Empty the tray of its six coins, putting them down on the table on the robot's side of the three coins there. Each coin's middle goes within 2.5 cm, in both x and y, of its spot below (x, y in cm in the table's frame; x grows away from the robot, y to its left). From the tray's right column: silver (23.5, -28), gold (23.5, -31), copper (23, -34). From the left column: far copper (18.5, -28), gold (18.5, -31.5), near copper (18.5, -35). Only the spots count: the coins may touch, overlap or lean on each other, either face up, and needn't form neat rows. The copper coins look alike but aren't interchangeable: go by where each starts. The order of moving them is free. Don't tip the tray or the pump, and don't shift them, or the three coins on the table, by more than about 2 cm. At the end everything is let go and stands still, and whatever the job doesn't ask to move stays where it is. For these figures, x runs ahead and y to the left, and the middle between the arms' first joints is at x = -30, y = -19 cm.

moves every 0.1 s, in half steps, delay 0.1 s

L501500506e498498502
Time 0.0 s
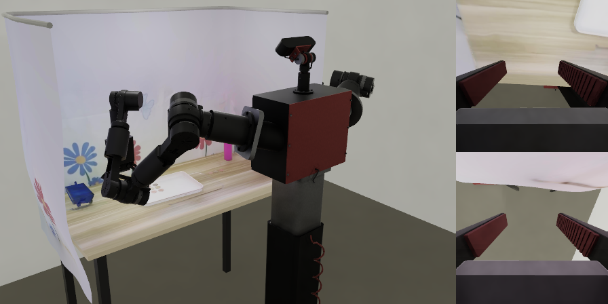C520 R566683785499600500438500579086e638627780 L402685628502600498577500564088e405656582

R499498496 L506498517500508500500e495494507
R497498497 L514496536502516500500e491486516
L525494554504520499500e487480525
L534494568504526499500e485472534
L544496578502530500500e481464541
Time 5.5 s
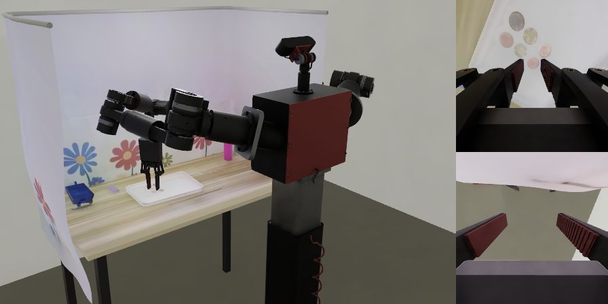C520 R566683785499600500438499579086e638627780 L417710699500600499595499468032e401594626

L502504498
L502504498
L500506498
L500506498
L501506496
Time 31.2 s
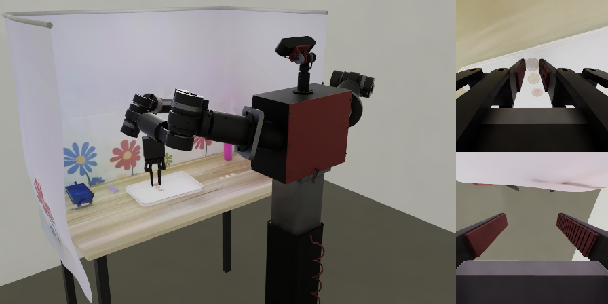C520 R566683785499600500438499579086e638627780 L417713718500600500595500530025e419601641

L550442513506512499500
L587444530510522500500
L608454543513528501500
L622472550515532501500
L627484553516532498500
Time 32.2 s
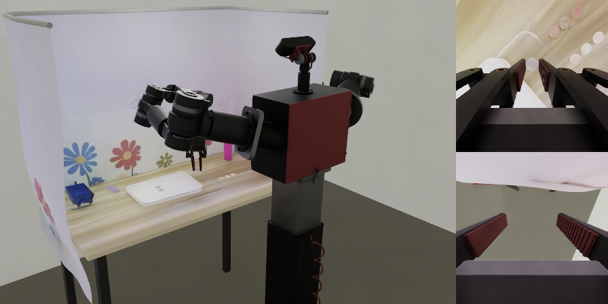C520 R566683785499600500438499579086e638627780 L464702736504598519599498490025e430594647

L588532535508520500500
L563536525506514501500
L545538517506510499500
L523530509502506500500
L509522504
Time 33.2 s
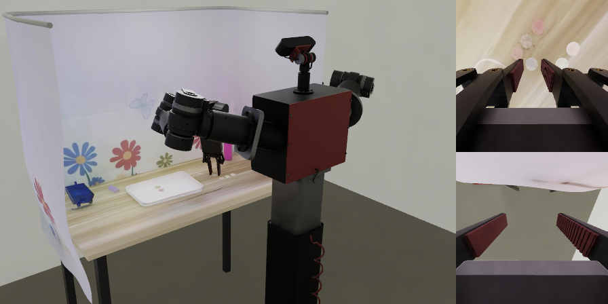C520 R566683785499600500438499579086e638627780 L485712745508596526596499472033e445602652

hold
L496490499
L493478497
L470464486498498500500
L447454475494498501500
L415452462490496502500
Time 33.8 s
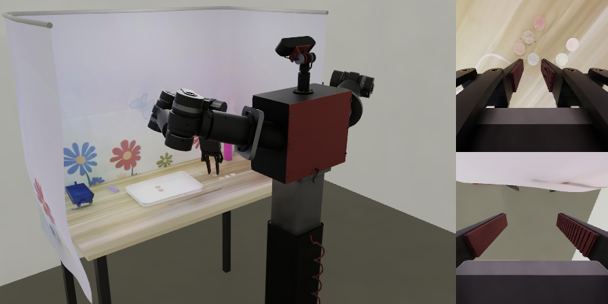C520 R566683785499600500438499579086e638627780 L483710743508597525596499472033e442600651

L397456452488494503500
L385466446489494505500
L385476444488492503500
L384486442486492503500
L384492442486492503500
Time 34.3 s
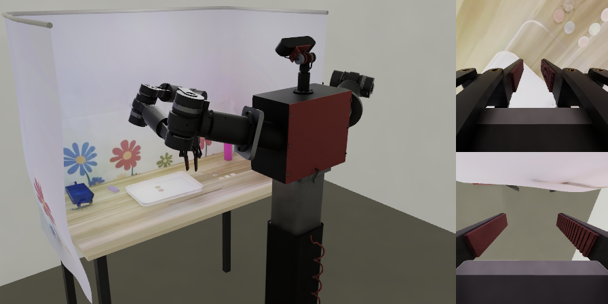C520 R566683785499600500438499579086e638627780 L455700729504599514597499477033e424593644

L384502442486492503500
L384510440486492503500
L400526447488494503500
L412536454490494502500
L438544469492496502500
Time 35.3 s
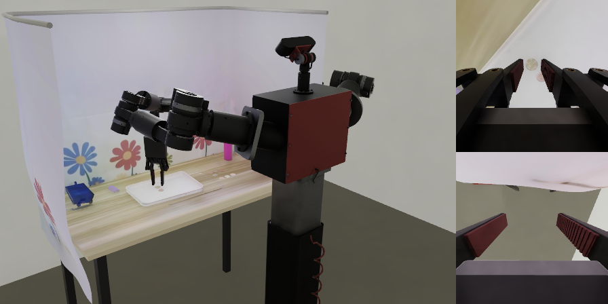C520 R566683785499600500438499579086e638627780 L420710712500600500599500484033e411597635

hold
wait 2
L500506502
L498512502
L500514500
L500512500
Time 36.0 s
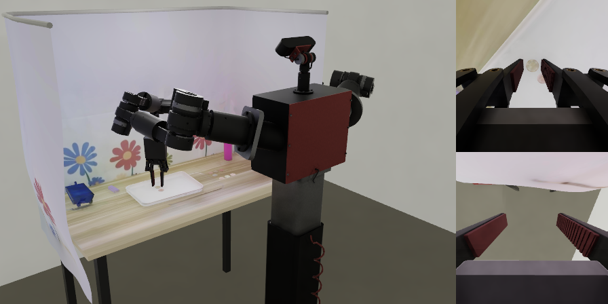C520 R566683785499600500438499579086e638627780 L420712712500600500599500484033e412598636

L500506500
L500504500
L500502500498500500495
L500502500498500500495
L500502500500500500494
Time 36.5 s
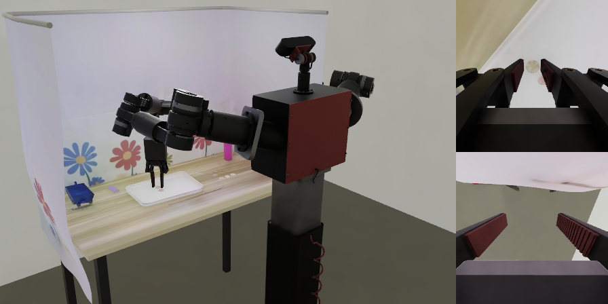C520 R566683785499600500438499579086e638627780 L420713712500600500599500484032e412599636

L500502500500500500494
L500502500500500500495
L500502498500500500494
L500502498500500500495
L500500500500500500495
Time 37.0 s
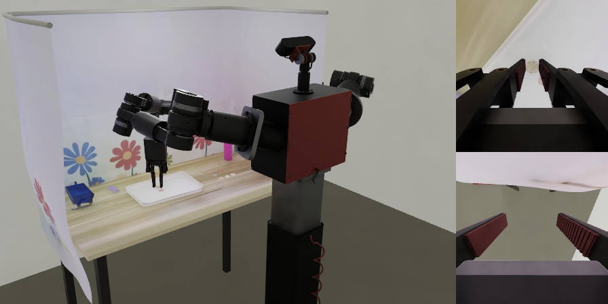C520 R566683785499600500438499579086e638627780 L420713713500600500599500484025e413599637

L500500500500500500507
hold
L502494500
L502484500
L516468507502500500500
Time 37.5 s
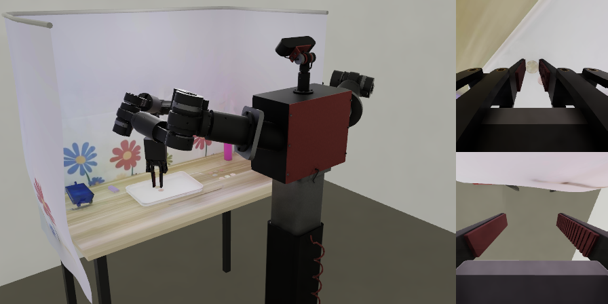C520 R566683785499600500438499579086e638627780 L420713712500600500599500484025e413598637

L528454516504502499500
L552452531508504498500
L570456539512504497500
L580466544514506497500
L584476547514506497500
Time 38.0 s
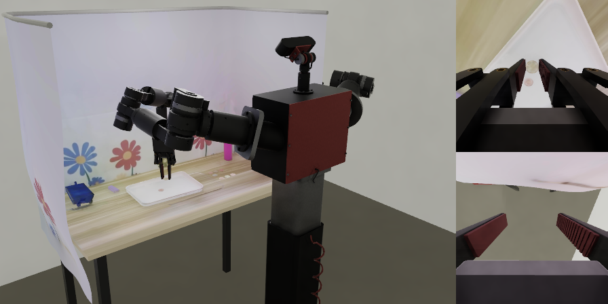C520 R566683785499600500438499579086e638627780 L431704718501600505598500482025e414594638

L586484546512506497500
L588490546512506497500
L589494548514504497500
L588498546514506497500
L588502546514506497500
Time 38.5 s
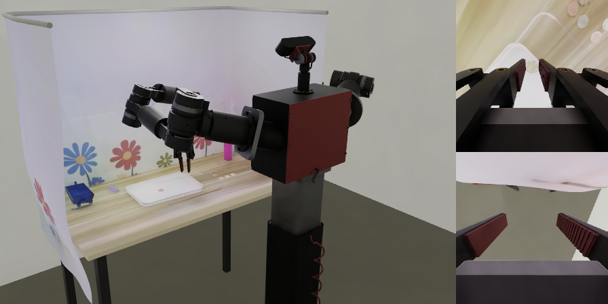C520 R566683785499600500438499579086e638627780 L453701730504598517598499479025e421593642

L588506546512506497500
L588510546512506497500
L586514546514504497500
L583520543512506497500
L579524540512506497500
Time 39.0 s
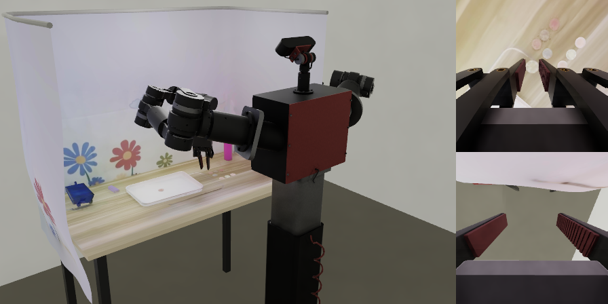C520 R566683785499600500438499579086e638627780 L475703742508596528597499475025e432595648

L569528534510504498500
L558530528508504498500
L541530519
L530530514504500499500
L516524507
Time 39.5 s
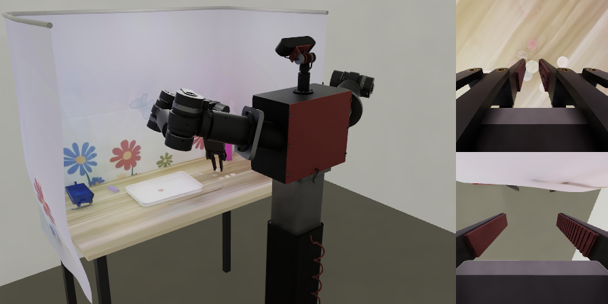C520 R566683785499600500438499579086e638627780 L490709750511593535596499472025e442600651

L506518501
L500510500500500500514
L500504500500500500507
L500502500500500500505
hold
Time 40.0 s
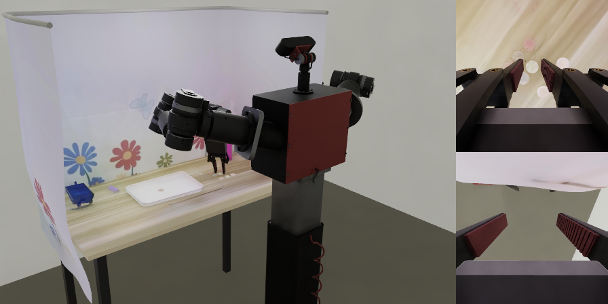C520 R566683785499600500438499579086e638627780 L491712751511593536596500472033e444602651

hold
hold
L495488497
L492476494
L468464476494500501500
L445454463490498502500
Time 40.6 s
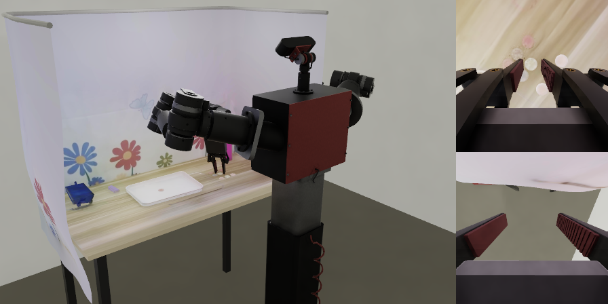C520 R566683785499600500438499579086e638627780 L491711749511593535596499472033e442602651

L413454444486494503500
L396458431484494504500
L384468424482494504500
L384476422482492504500
L383486420482492504500
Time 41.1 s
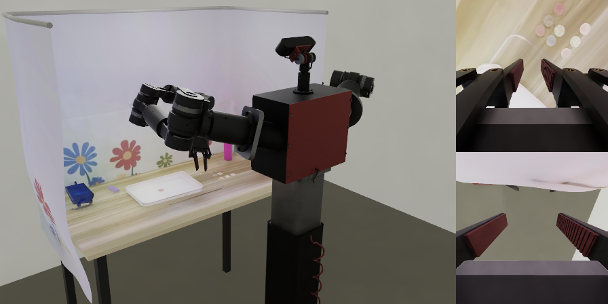C520 R566683785499600500438499579086e638627780 L466701732506597522597499476033e424592644

L381492420482494504500
L381502420482492504500
L383510420482492504500
L397524427484494504500
L410536436486494503500
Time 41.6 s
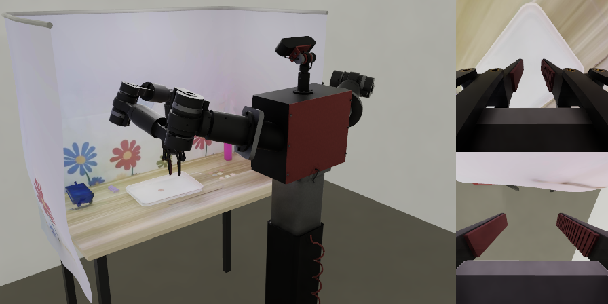C520 R566683785499600500438499579086e638627780 L437700713502600508598500481033e410589634

L436544455488496503500
L458550468492496502500
L480538484
L492528492
L500514498
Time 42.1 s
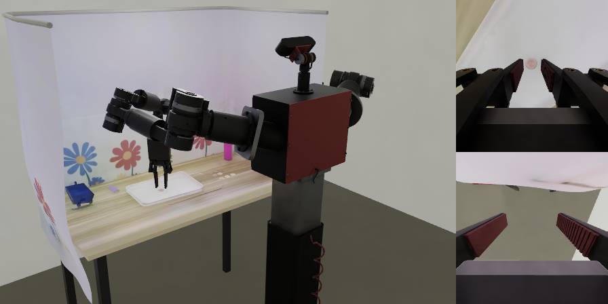C520 R566683785499600500438499579086e638627780 L425710704500600500599500484033e406593631

L500504498
hold
hold
L500506502
L499512504
L498512502
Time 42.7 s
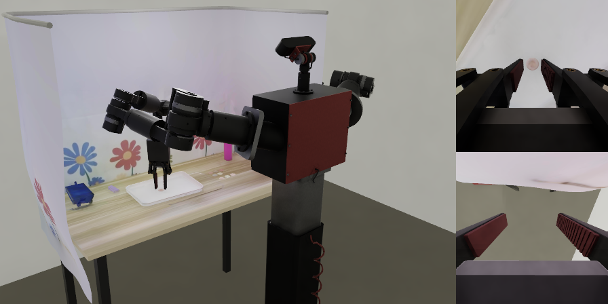C520 R566683785499600500438499579086e638627780 L425711704500600500599500484033e405594631

L500512500
L500508500
L500504498
L500502498500500500495
L500502500500500500495
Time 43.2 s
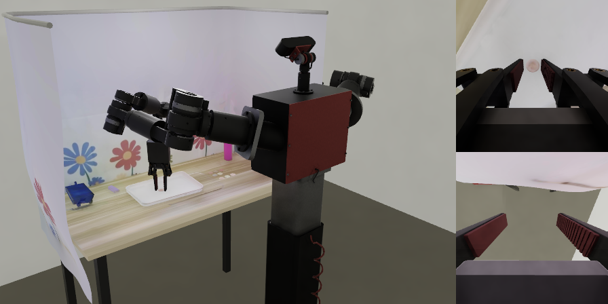C520 R566683785499600500438499579086e638627780 L425713704500600500599500484033e406595631

L500502500500500500495
L500502498500500500494
L500502500500500500495
L500502500500500500494
L500500498498500500494
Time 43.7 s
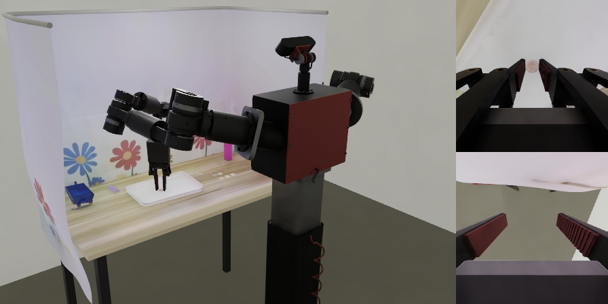C520 R566683785499600500438499579086e638627780 L424713704500600500599500484026e406595631

L500500498498502500495
L500500500500500500495
L500500500500500500507
hold
L500492500
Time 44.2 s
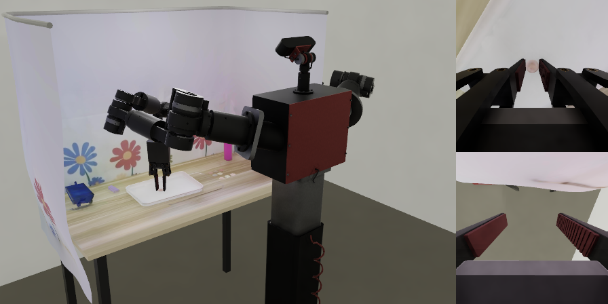C520 R566683785499600500438499579086e638627780 L425713704500600500599500484025e406595631

L502482502
L514468509504500499500
L527456519
L549452534510504498500
L566456547512504497500
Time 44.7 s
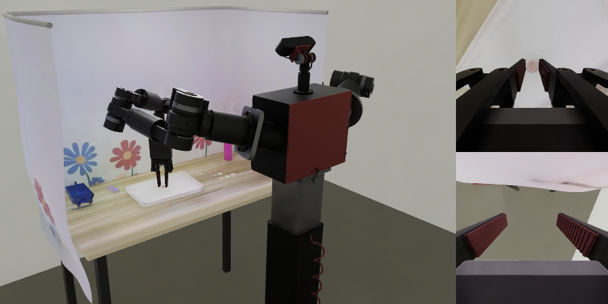C520 R566683785499600500438499579086e638627780 L428708706500600501599500484025e407593632

L575468551514504497500
L578476554514504497500
L580482554514506497500
L580486556514506497500
L580492556514506497500
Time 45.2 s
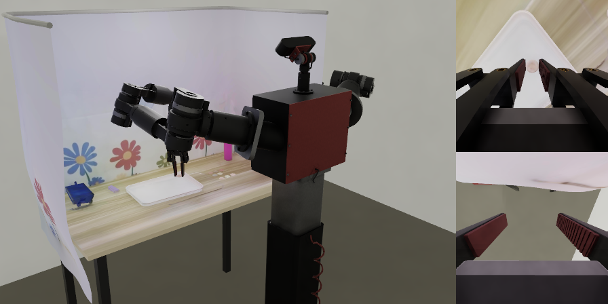C520 R566683785499600500438499579086e638627780 L447701718503599513598499481025e412590636

L582496553513506495500
L582498553514504497500
L582500553514504497500
L584504553514506497500
L580508554514504497500
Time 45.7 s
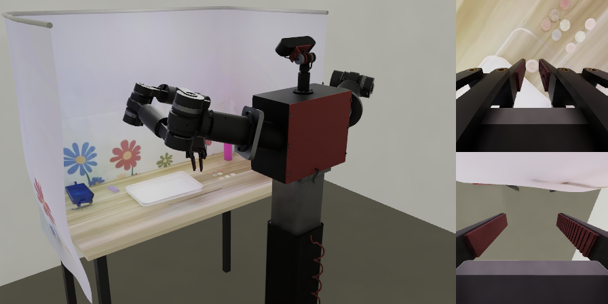C520 R566683785499600500438499579086e638627780 L467701732507597525597499477025e422592643

L580512554514504497500
L579514552512506497500
L577520548512506497500
L575522549512504497500
L564526539510504498500
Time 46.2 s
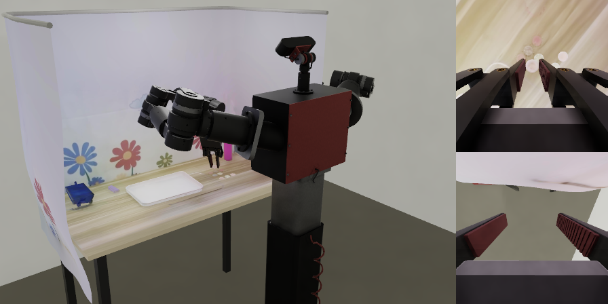C520 R566683785499600500438499579086e638627780 L487703747511593536596499473025e435596649

L555528533508502498500
L538530522506502499500
L528528516
L514522509
L507516505502500500500
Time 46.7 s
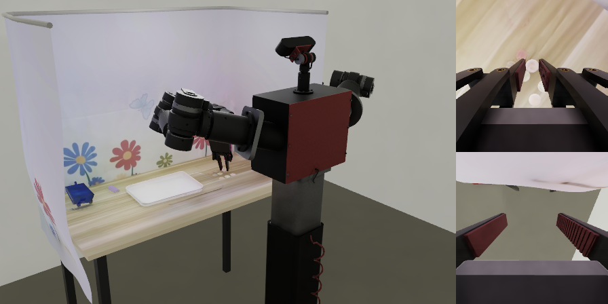C520 R566683785499600500438499579086e638627780 L497710754513590541596499472025e444602652

L502508500502500500514
L500504498500500500507
L500500500500500500505
hold
hold
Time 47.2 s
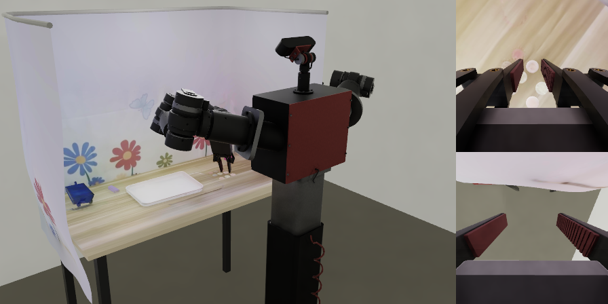C520 R566683785499600500438499579086e638627780 L498711754513590542596499471033e445603652

hold
L500490500
L500482500
L498460492500500500540
L495438487500500500540
L491432479500500500540
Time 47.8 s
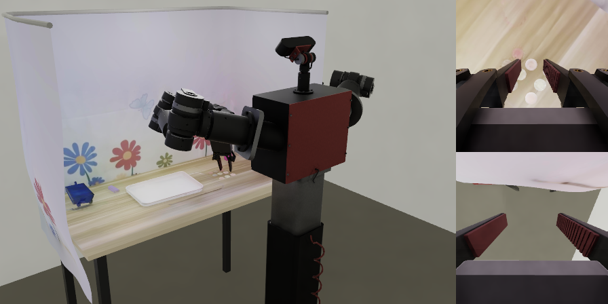C520 R566683785499600500438499579086e638627780 L498709752513590541596499471042e444601651

L490434474502500500524
L492452481502502500511
L494466493500502500505
L500486498
L500494500
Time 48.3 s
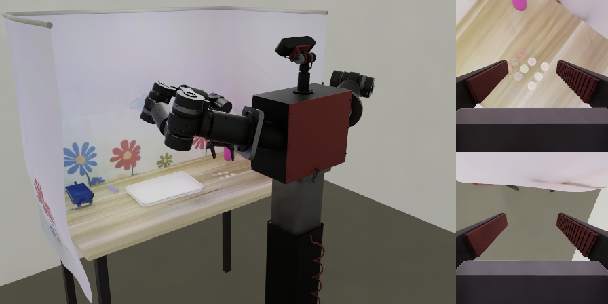C520 R566683785499600500438499579086e638627780 L496696748514590541596499471084e436592649

hold
hold
hold
hold
hold
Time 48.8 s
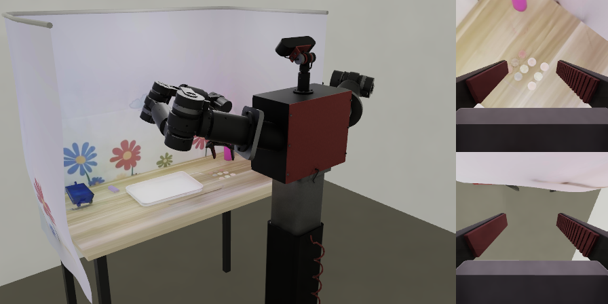C520 R566683785499600500438499579086e638627780 L496695748514590541596498471084e436591649

hold
hold
hold
hold
hold
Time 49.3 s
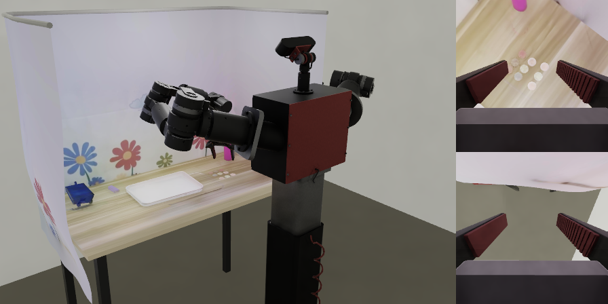C520 R566683785499600500438499579086e638627780 L496695748514590541596498471084e436591649

hold
hold
hold
hold
hold
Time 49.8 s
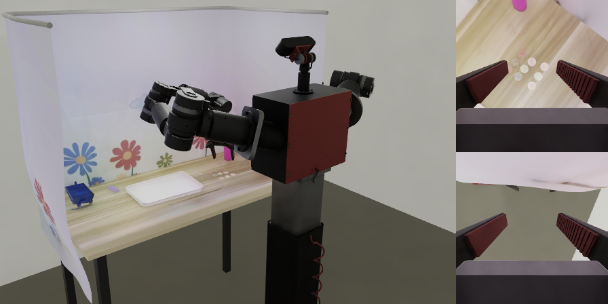C520 R566683785499600500438499579086e638627780 L496695748514590541596498471084e436591649

done
